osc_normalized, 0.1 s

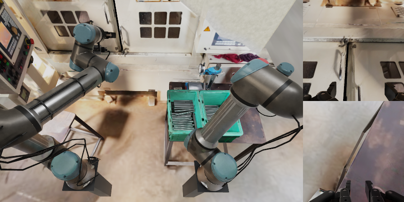R 458 -706 43, 1 2 -100, -40 92 2, 30. L 639 240 397, 78 0 -63, 0 100 1, 87. Camera -192 -21 1044, 54 0 -84, 1 -100 1

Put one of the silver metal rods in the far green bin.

[0.007, -0.003, -0.002, 0.002, -0.001, 0.008, 0.34, 0.000, 0.000, 0.000, 0.000, 0.000, 0.000, -1.00]
